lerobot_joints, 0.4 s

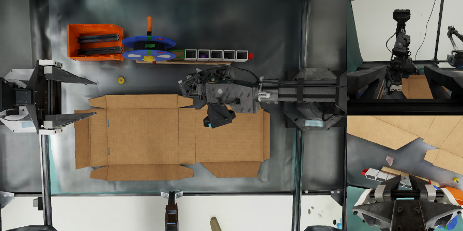R joints -2 11 20 -18 59 -102, 71 -97 78, 27 0 -96, -31 95 -8, 27. L joints 0 -55 64 -1 -9 1, -4 177 328, -2 -100 1, -100 2 0, 54. Camera -22 5 864, -3 -1 -100, 0 -100 1
{"right_j1.pos": -2.3, "right_j2.pos": 11.4, "right_j3.pos": 20.1, "right_j4.pos": -17.8, "right_j5.pos": 58.9, "right_j6.pos": -101.6, "right_grip.pos": 50, "left_j1.pos": -0.2, "left_j2.pos": -55.3, "left_j3.pos": 63.6, "left_j4.pos": -0.6, "left_j5.pos": -9.0, "left_j6.pos": 0.5, "left_grip.pos": 100}

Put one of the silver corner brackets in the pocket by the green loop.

{"right_j1.pos": -0.2, "right_j2.pos": 8.8, "right_j3.pos": 18.0, "right_j4.pos": -24.0, "right_j5.pos": 63.8, "right_j6.pos": -62.7, "right_grip.pos": 0, "left_j1.pos": -0.2, "left_j2.pos": -55.3, "left_j3.pos": 63.6, "left_j4.pos": -0.6, "left_j5.pos": -9.0, "left_j6.pos": 0.5, "left_grip.pos": 100}
